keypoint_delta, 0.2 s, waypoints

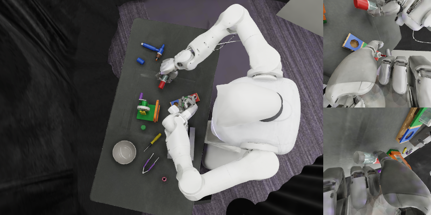R 14 1350 452, -14 94 -31, 91 0 -41, 26, tips -50 -72 198, -49 -107 196, -28 -72 101, -7 -73 95, 13 -82 86. L 137 1266 324, -11 33 94, 98 -11 15, 18, tips -45 76 193, -44 102 192, -26 75 101, -7 77 96, 12 80 85. Camera 1402, 0 98 21, 100 0 0

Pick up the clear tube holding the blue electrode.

R502513503509500492487499502t500500500 L501500500502500501494501499t500501500i500499500m500500500
